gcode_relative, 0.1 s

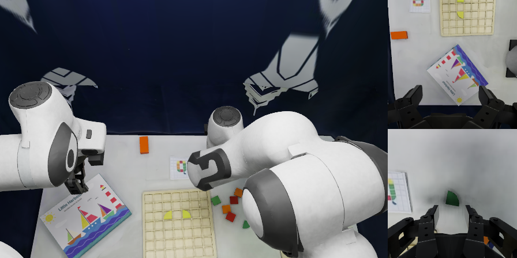R 416 -124 47, -1 0 -100, 0 -100 0, 40. L 321 231 298, -3 -1 -100, -100 1 3, 85. Camera -9 -18 1103, 48 -3 -88, -6 -100 0

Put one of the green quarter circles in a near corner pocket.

T1 G91 G1 X0.0 Y0.0 Z0.0 A0.1 B-0.2 C-0.2 S40.5
